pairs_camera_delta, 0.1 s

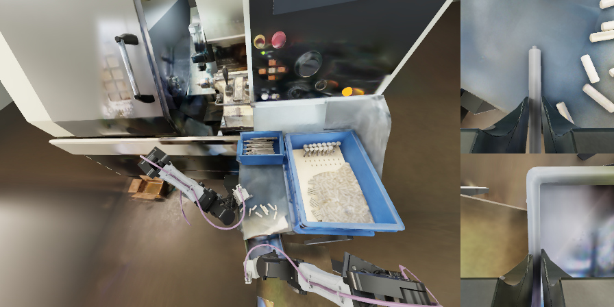R 163 491 694, -38 43 82, -16 -90 40, 7. L 64 242 773, 81 -9 57, 42 77 -48, 13. Camera 805, -22 -49 -84

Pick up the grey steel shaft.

R: position x=+0 y=+0 z=+0 grip=-7 | L: position x=+8 y=+20 z=-13 rotation rx=-3.1 ry=+1.2 rz=-1.7 grip=-13
